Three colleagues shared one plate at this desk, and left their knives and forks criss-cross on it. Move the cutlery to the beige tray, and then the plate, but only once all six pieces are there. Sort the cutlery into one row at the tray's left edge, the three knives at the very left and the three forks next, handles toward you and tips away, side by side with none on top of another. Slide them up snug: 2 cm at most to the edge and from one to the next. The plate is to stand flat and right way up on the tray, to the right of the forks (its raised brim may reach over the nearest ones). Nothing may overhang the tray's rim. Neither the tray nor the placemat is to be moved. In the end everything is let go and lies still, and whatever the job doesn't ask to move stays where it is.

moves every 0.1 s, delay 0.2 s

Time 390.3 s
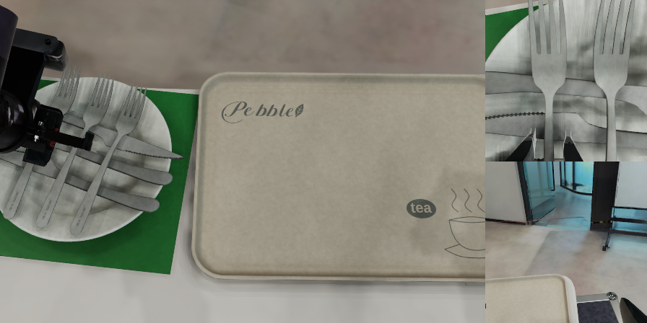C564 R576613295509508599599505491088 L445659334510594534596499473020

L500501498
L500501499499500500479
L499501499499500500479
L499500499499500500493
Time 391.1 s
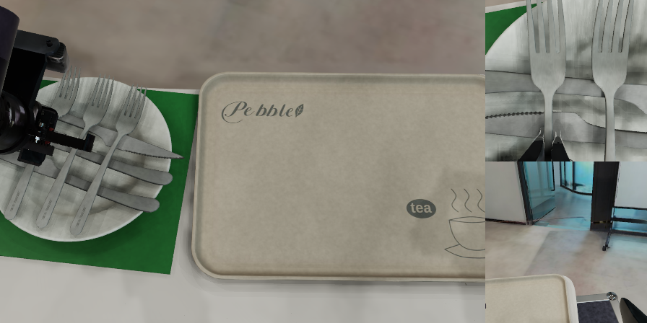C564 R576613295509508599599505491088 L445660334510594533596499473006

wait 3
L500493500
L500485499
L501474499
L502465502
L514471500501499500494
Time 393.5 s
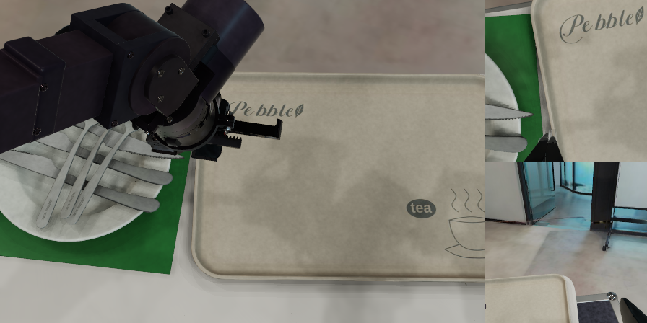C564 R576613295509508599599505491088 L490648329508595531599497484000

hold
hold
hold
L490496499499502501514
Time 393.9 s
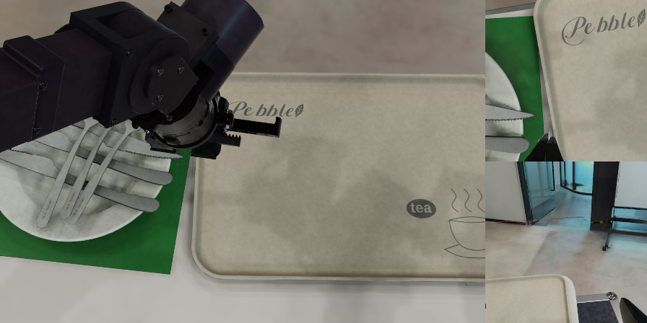C564 R576613295509508599599505491088 L489648329507595532599498485000

L480493498499504501509
L462487497498508501512
L451483495497511501507
L445481494497512501510
L446482493497513501507
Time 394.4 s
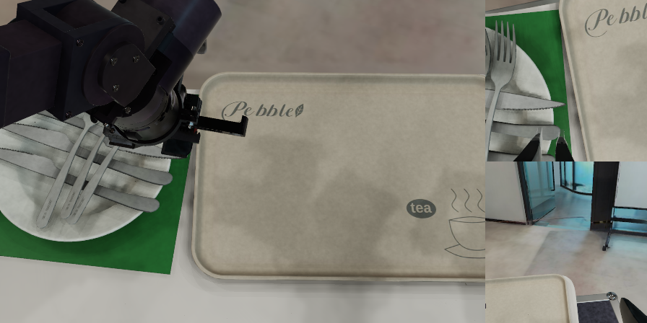C564 R576613295509508599599505491088 L476644328507595529598499479015

L460487493497512501500
L472491494497510501500
L488497495498506500500
L499500496498504499500
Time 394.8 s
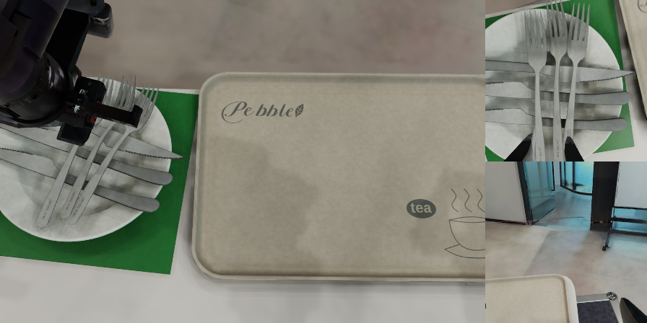C564 R576613295509508599599505491088 L457637327508596526595501469021

L502501497
L503500498
L503500499
L503500499
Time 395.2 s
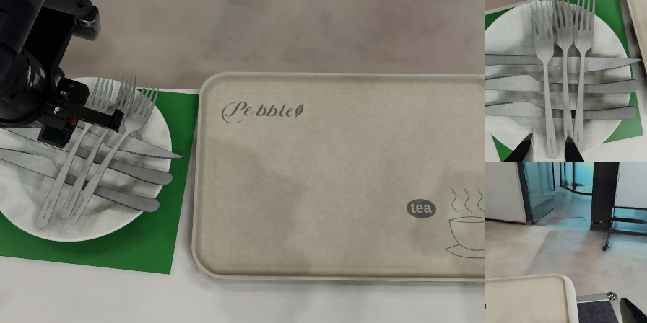C564 R576613295509508599599505491088 L456637326508597524594500467021

L502500499
hold
hold
hold
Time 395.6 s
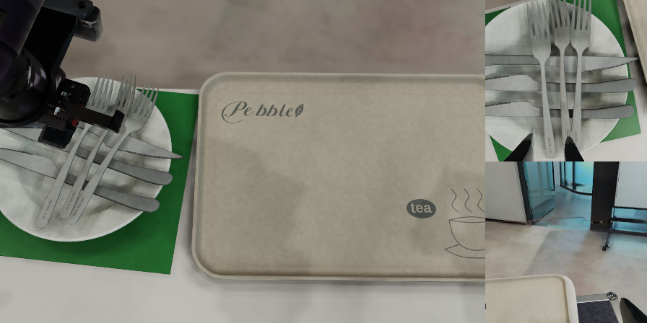C564 R576613295509508599599505491088 L457637326510597524594499466021

L499503501500499500500
L498505503499498501500
L496518505498497501500
L494530507498496501500
L495542506498496501500
L496548506499496501500
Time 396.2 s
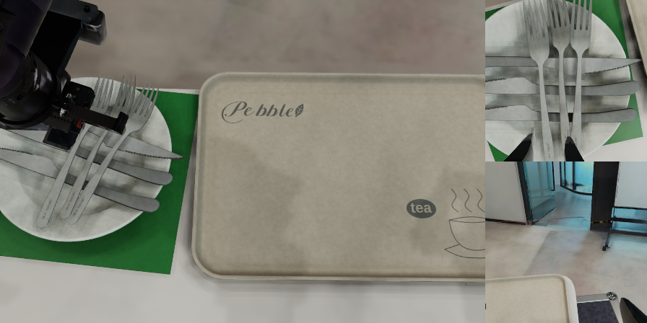C564 R576613295509508599599505491088 L456643327509597521594499467021

L498538504
L499526504
L499513504
L498508502
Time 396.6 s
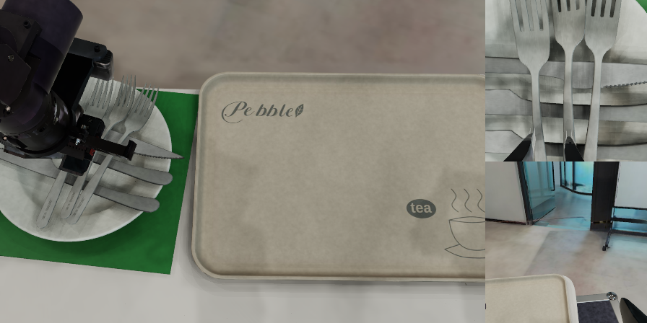C564 R576613295509508599599505491088 L456657328508598520595499470021

L497507498
L497507497
L497507497
L497507496
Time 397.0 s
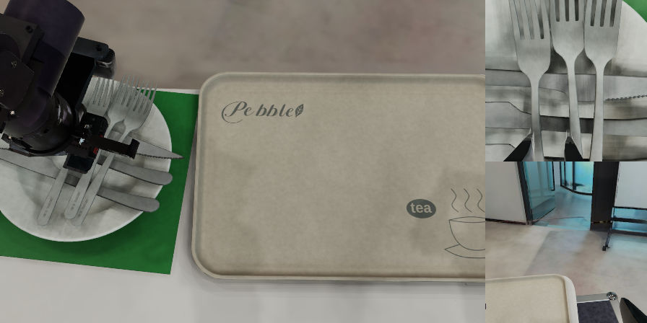C564 R576613295509508599599505491088 L456657329508597522595499470021

L497507496498499501478
L497507497498499501478
L501507495498500499491
L501507493
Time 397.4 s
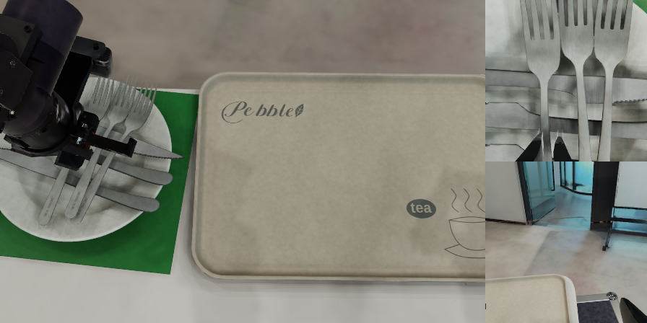C564 R576613295509508599599505491088 L454657331506597524596501471000

L501507494
L501507494497500500500
L501507493497500500500
L501507493497500500500
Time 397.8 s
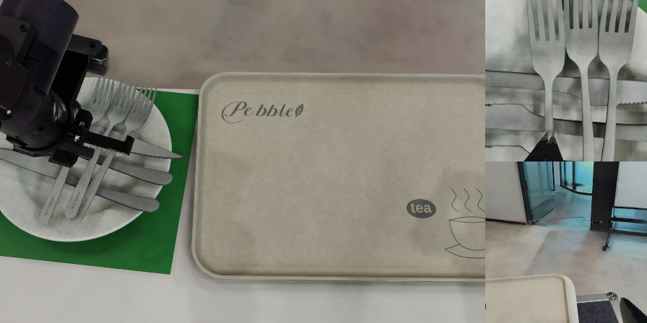C564 R576613295509508599599505491088 L454657331506597524596501472000

L501507494497500500500
L501507494497500500500
L501507493497500500500
L501507493497500500500
L501507493497500500500
L501507494497500500500
L501507493497500500500
L501507493497500500500
L501507493497500500500
L501507494497500500500
L501507493497500500500
L501503493497500500500
L501499493497500500500
L501492493497500500514
L500484494497500500513
L501482498499500499513
L501483500501500499505
L501490499
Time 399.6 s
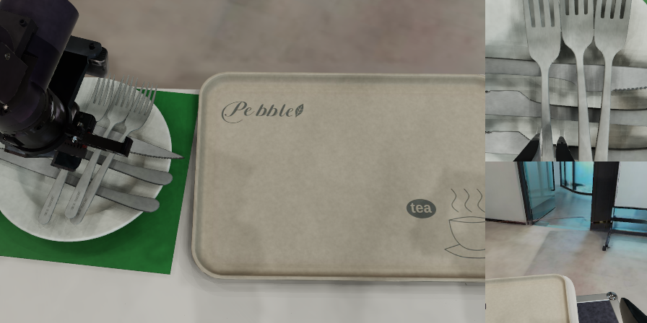C564 R576613295509508599599505491088 L454655328506598520596500471012

L501494500
L501496501
L501496501
L501496501
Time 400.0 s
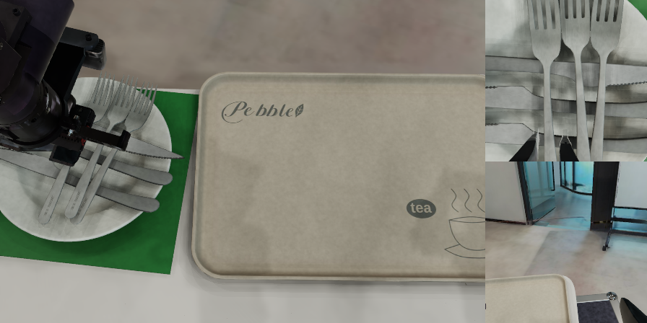C564 R576613295509508599599505491088 L454652328507598520596499471016

L501497501
L501498501
hold
hold
hold
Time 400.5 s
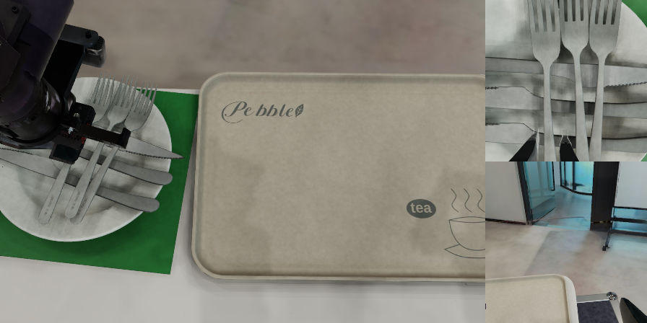C564 R576613295509508599599505491088 L455652329507598521596499471016

hold
L499504500
L499507500
L498515500501500500505
L498521500501500500505
L498520501
L499515502
L500510501
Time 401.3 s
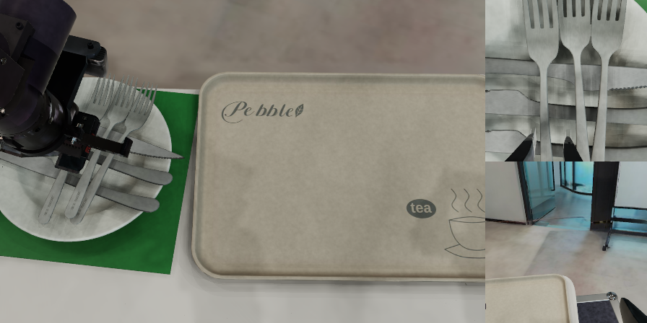C564 R576613295509508599599505491088 L455657328507597522596499471020

L499508500
L499506500
L499505499
L499504499
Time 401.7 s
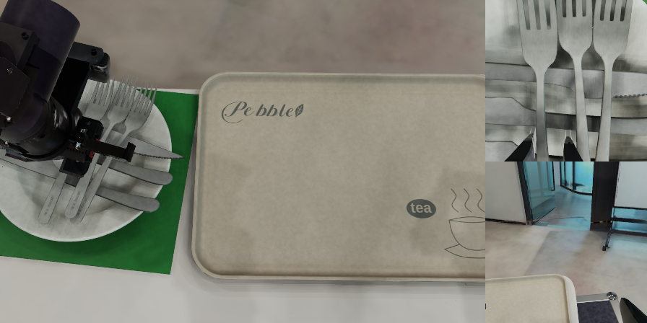C564 R576613295509508599599505491088 L455659329508597523596499471020

L499504499
L499504499500500500479
L499503499500500500479
L499502500500500500492
